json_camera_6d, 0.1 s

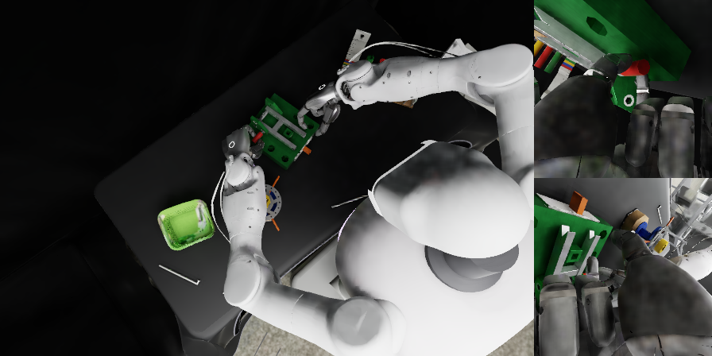R 140 -149 1124, -11 72 68, 76 50 -41, 35, tips -45 -74 197, -42 -118 197, -22 -78 94, -2 -80 88, 17 -86 79. L -33 -132 1199, 36 -16 92, -69 -71 14, 13, tips -48 85 188, -48 108 189, -27 82 91, -7 83 86, 12 89 76. Camera 1208, -1 -20 -98
{"right": {"position": [0.140, -0.149, 1.124], "rotation": [0.639, -0.476, 0.604, 0.761, 0.502, -0.410], "gripper": 0.035, "thumb": [-0.045, -0.074, 0.197], "index": [-0.042, -0.118, 0.197], "middle": [-0.022, -0.078, 0.094], "ring": [-0.002, -0.080, 0.088], "little": [0.017, -0.086, 0.079]}, "left": {"position": [-0.033, -0.132, 1.199], "rotation": [-0.628, 0.685, 0.369, -0.689, -0.710, 0.144], "gripper": 0.013, "thumb": [-0.048, 0.085, 0.188], "index": [-0.048, 0.108, 0.189], "middle": [-0.027, 0.082, 0.091], "ring": [-0.007, 0.083, 0.086], "little": [0.012, 0.089, 0.076]}}

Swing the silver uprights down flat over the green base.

{"right": {"position": [0.139, -0.150, 1.124], "rotation": [0.639, -0.476, 0.604, 0.761, 0.503, -0.409], "gripper": 0.038, "thumb": [-0.045, -0.074, 0.197], "index": [-0.042, -0.118, 0.197], "middle": [-0.022, -0.078, 0.094], "ring": [-0.002, -0.080, 0.088], "little": [0.017, -0.086, 0.079]}, "left": {"position": [-0.029, -0.136, 1.199], "rotation": [-0.631, 0.680, 0.373, -0.684, -0.715, 0.145], "gripper": 0.000, "thumb": [-0.048, 0.085, 0.188], "index": [-0.048, 0.108, 0.189], "middle": [-0.027, 0.082, 0.091], "ring": [-0.007, 0.083, 0.086], "little": [0.012, 0.089, 0.076]}}
